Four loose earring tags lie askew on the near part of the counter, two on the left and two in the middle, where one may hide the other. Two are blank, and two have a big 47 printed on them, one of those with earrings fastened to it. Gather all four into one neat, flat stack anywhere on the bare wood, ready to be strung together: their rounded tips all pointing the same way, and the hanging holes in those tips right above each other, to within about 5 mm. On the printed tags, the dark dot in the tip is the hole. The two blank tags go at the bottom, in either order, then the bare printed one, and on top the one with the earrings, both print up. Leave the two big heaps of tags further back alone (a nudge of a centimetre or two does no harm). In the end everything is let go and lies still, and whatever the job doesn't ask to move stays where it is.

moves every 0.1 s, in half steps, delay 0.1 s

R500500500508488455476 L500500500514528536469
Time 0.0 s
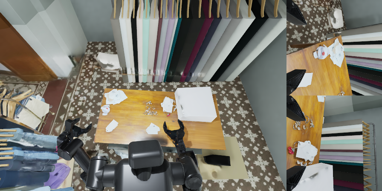C563 R560784343485527595599502515103e580758197 L394785340532559574592500461104e430778237

R500500500514474410476 L500500500530556569470
R491502498513468398480e637462534 L496510491534564583474e440466411
R491504498515468398492e632458545 L493512489535566588488e416454415
R489502496515466398500 L496516484532570591500e408448441
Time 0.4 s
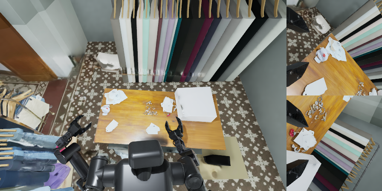C563 R561784344486527595570435528079e598753203 L395783342531557576556554437073e423774229

R491504496513468398500 L499514488532572591500e408448474
R489502496513468398500 L498512492534574593500e407450499
R487502497515468398500 L498510492534574591500e416454520
R489506496515468398500 L506514492518554568500e444470523
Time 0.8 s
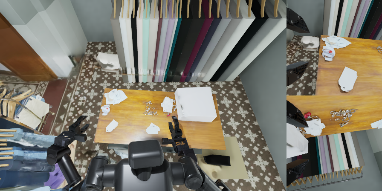C563 R560783344486526595497403526079e616745214 L396786340531559575480581445073e409767225

R493508497514470400500 L510514498502532543500
R498506499507482443500 L511506502498514519500
R498504500507482443500 L515506503498514517500
R500502500514476412500 L521514501497518523500
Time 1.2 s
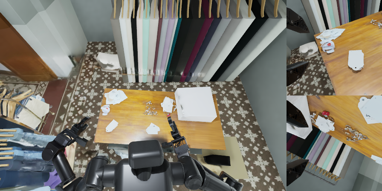C563 R559784343485527595441420513079e624740224 L397789339529566569454573450073e402763228

R502504501509482440500 L517506502500514516500
R502504501508482439500 L517508502498514517500
R500498502516474410500e529460545 L521516501495520524500
R501500504511484440500 L517506502497516515500
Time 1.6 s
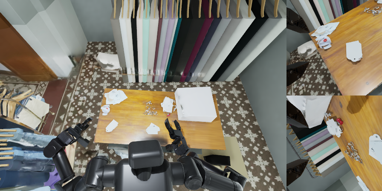C563 R559785343485527595406466495079e629734232 L400792339527572564438564455073e401762230

R503498503509484440500 L517506502497516515500
R500498502514476412500 L520516499495520522500
R499494504511480440500 L517508502497514515500
R497492503511482442500 L515508503497516515500e477480505
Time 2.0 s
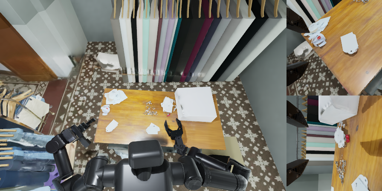C563 R560785343485527595402511481079e633727240 L403794339525576560427556460073e397760232

R498496500514474412500 L518516500495522522500e467472510
R497492503509482442500 L516512496496518517500
R488498501497494478500 L516510496496514511500
R480514494486496485500 L514512499495516514500
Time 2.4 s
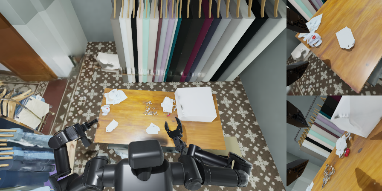C563 R560786343486530594418550472079e634725245 L406797339523580555417546468073e393756234

R474512496482494486500 L516510500495520515500e471470515
R484498502492496494500 L511504502498512511500e474472504
R482498502492496494500 L509508496496512511500
R480514494485496487500 L515516494493516514500
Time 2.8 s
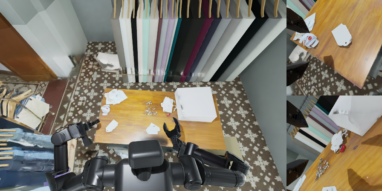C563 R556790341486542590424554463079e632731245 L408798339521584551411538475073e389752236

R473508498484494485500 L516512498493520516500
R480498503492496494500 L511504502496512509500
R481496505495496495500 L511504502498512509500e478470511
R481512496485494487500 L512510499496516511500e473462517
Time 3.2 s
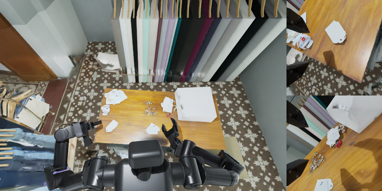C563 R553793340487551585430556456079e628740248 L411800339520586546406530484073e386748240

R473510498483492488500 L515516494493520516500
R479494507495494495500e482524537 L510510498496512509500
R481498505492494494500e483518543 L511504502496514509500
R485514497485492487500 L512510499494518512500e478462530
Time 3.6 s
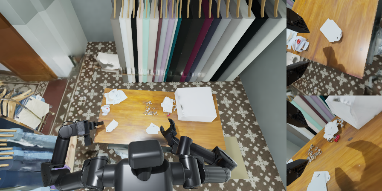C563 R549796338488562577437555445079e622748255 L413803338517590541403522493073e383743243

R477508505485490487500 L513510501495520514500e477456534
R485500506492496494500 L506506499496512509500
R483500508492496494500 L508504500496514507500
R483514498485492489500e490478582 L513510501494518510500
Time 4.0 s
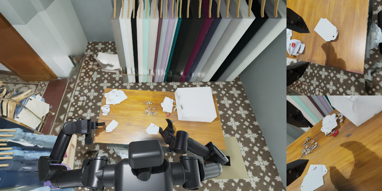C563 R546799336488571569444553436079e615754265 L416805338516592535401515503073e380737249

R481510508485490487500 L513508503494520512500
R493504512494494491500 L510502506497512507500e491474525
R488504509492494492500 L508502506497512507500e494476526
R482516492483490490500e485468567 L506508501494518512500
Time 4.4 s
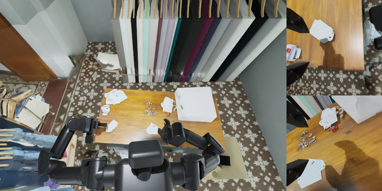C563 R542802335490579560452549427079e612749279 L418808337513595529402508515073e380735256

R481514505485488487500e478462575 L515508503494522512500
R491506506492492492500 L514500509499512506500
R489506505490492492500 L514502509499512504500e502490528
R483514496483490490500e477470553 L515510501494518508500e505488538
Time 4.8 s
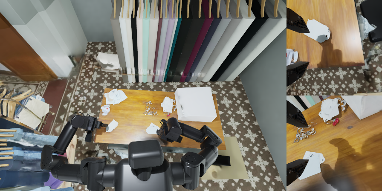C563 R540804334491585552460544420079e609745289 L420809337511596526403505525073e381735261

R478514501483488490500e471464560 L513508503492522510500
R489506505492492494500 L509500510497512505500
R490508502490492494500 L517502510499512502500
R484516493484490491500e474466545 L515510501494518508500e508492535
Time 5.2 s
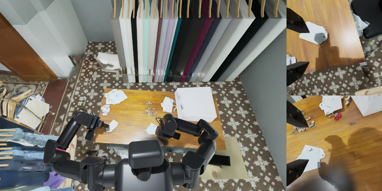C563 R536807333493590542468538413079e604740297 L421811337508598520407500536073e383735268

R479514497481488490500 L523512501491522506500e512490542
R488506503490492494500 L508500508497514505500
R489506505493492496500 L512500509499512502500
R486514495486490493500e477464534 L513508501495516505500
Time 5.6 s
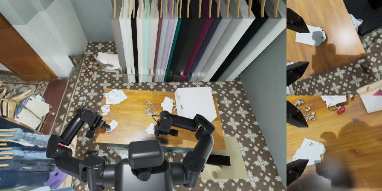C563 R533810332494595532475529408079e599734304 L423813337506599515411498546073e385734274

R483512498486488493500e472458537 L518510500493518506500e510486533
R486508503488490494500 L515506503495514505500e505478530
R488506501488492494500 L510502506497512503500
R487508499489492496500 L509502504497512503500
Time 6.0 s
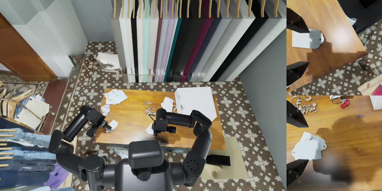C563 R530813331496598520484519403079e594729310 L426815337504599510417498556073e387732280

R490508500491492496500 L511504502495512503500
R491506498491492498500e484468518 L511506502497512503500
R491506498493494497500e486464518 L507502504497510503500
R494504501495494497500 L508502500497510503500e505480519
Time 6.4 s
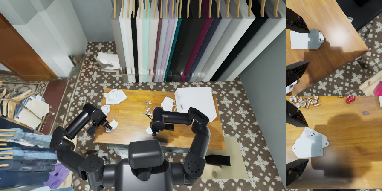C563 R528815330497599514488514402079e591726312 L428816337503600506421499562073e388730283

R494504499495494497500 L505502503499508502500
R494504499495496497500 L505500503499508502500
R494504499493496497500e485460516 L506502501498508500500
R494504499494496499500e486450518 L510504500496508501500e504478518
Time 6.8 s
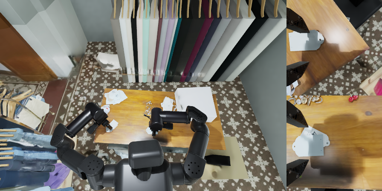C563 R526816328498600509491508401079e588722315 L428817337502600505425498566073e389727286

R499502506495494497500 L508504498497508503500e505474519
R499504502495494497500 L503500505499508502500
R494504499496496499500 L505500505499508502500
R491506498494496499500e478462513 L508502500496508501500
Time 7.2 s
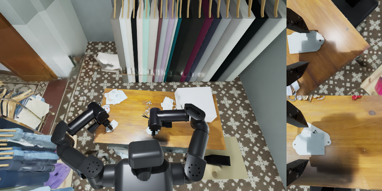C563 R525817329499600505495505400079e585715317 L429818337501600502428499570073e390724288

R492506500493494497500e473454515 L510504500496508501500e506476517
R500502508495494495500 L508504500499508502500e506470519
R499502504 L499498504499506502500
L501496504
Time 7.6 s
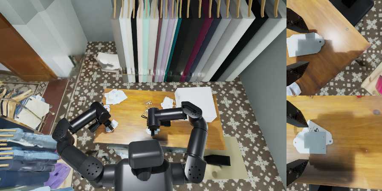C563 R524818328500600500498500400079e582710319 L431818337500600500432500573073e391722291

Re496488501
Re496488501
R501498506
hold
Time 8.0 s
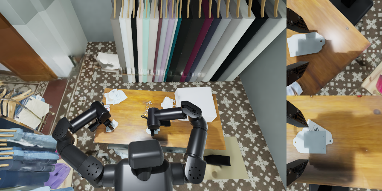C563 R524818328500600500498500400079e581709319 L431818337500600500432500573073e391721292

hold
hold
R498510500502502501500 L509506502500486500500
R500522502504504501500 L519510502500472500500
R501528498 L519520502500474500500
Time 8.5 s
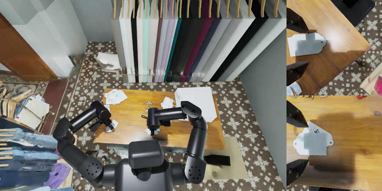C563 R524820329499600502497502400079e581710319 L433819337500600500425500566073e392722292

R501528496502502500500 L513528501500484500500e506498509
R501528498e488504503 L508528498500492500500e504490507
R501528494e488502503 L499522502
R504516501 L499514502500498500500
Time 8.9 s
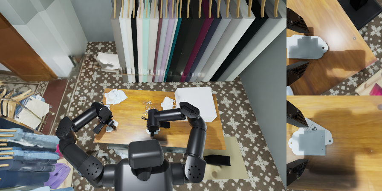C563 R524825329499600503496503400079e580713319 L434824337500600500420499560073e393723293

R500508502 L502510500
R500508500 L500510498
R500506500 L501508498e501488504
R501504498 L501504498e499484506
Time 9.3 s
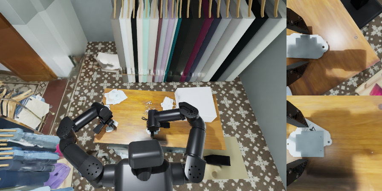C563 R524826329500600504496504400079e579713319 L435826337500600500420500560073e394723294

hold
L501498504
R500502498500500500481 L502500500500500500481
R500502498500500500481 L501500498500500500481
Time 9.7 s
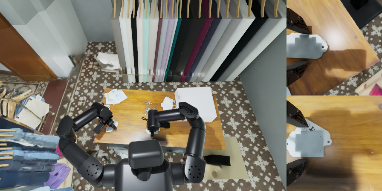C563 R524827329500600503496503400071e579713319 L434825337500600500420500560065e394721294

R500500498500500500486 L502500500500500500485
R500502502500500500494 L500500500500500500494
R501504504502500500495
R501504504502500500495
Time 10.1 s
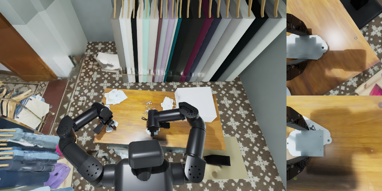C563 R524826328500600502496502400065e579713319 L435825337500600500420500560059e394721295

R501504504
R499500504502500500506 L498498500500500500506
R499498504 L500496500
R501488504 L500488500
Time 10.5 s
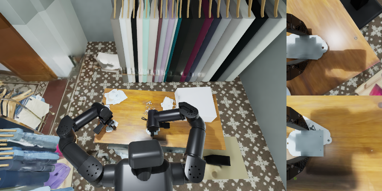C563 R524826328500600503496503400065e579712319 L435825337500600500420500560059e394721295

R501480504 L498480500e497476503
R499472504 L497474503e494472501
R499468504 L493470506
R499476504 L495478505
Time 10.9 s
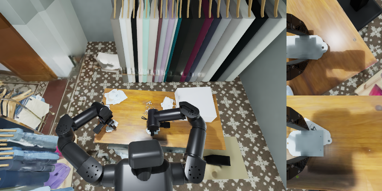C563 R524822328500600503496503400065e580710319 L435821337500600500420500560059e393718295

R499476504 L497480503
R500472502e500470502 L499476502
R499478504e499470502 L497480503
R501490506 L497490505e498482500
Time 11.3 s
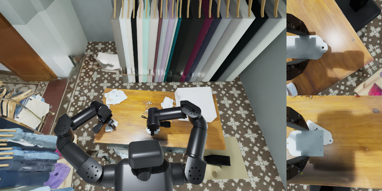C563 R524817329500600503496503400065e580707319 L435818337500600499420500560059e393716295

L499496502e498484500
L497496503
L501496504
hold
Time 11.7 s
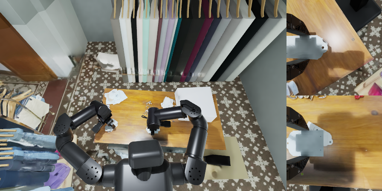C563 R524817329500600503496503400065e579706320 L434817337500600500420500560059e393714295

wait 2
R492500508e492500502
R471506527500498500500e471506507
R445510548498496500500e445512511
R423510557498494500500e425518511
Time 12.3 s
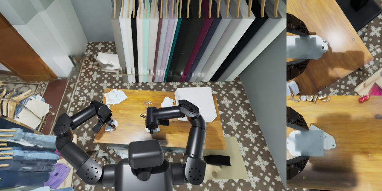C563 R519818334500600503498503400065e573707320 L435817337500600500420500560059e393714295

R409508560498494500500e412522508
R405504551e408524503
R413500539496498501500e415524497
R428498525e431518494
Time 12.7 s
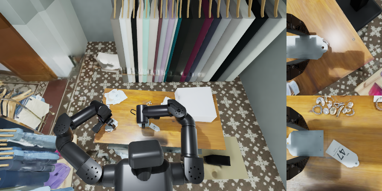C563 R499819346500600501502501400065e557710321 L435817337500600500420500560059e393714295

R456500512e455512494
R482500504e481506496
hold
hold
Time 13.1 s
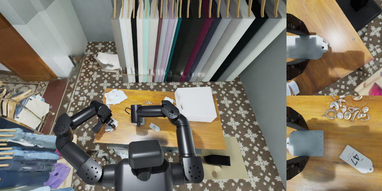C563 R495818347500600501502501400065e551712321 L435817337500600500420500560059e393714295

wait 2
R500510500
R500518500
R499522496
R501524496
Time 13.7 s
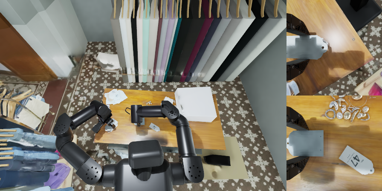C563 R495821347500600501502501400065e551714320 L435817337500600500420500560059e393714295

R499524496
R499524496498500500500
R499516494
R499508496
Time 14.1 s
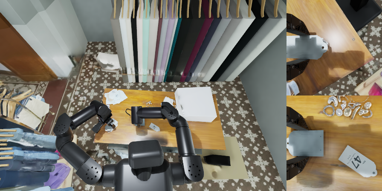C563 R496825347500600500501500400065e551718320 L435817337500600500420500560059e393714295

R498504499
hold
hold
Re501510498
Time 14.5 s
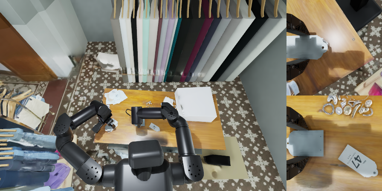C563 R496826347500600500501500400065e551719320 L435817337500600500420500560059e393714295

R498500500500498500514e501510498
R499502496498500500513
R500500500500500500510
hold
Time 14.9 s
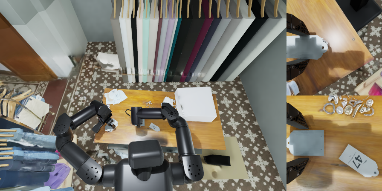C563 R495826346500600500502500400077e551720320 L435817337500600500420500560059e393714295

hold
hold
hold
R500488500
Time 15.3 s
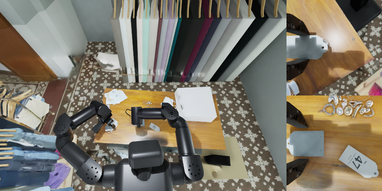C563 R495826347500600500502500400077e551719320 L435817337500600500420500560059e393714295

R500476500
R499470502
R499468502
R499468502500500500485
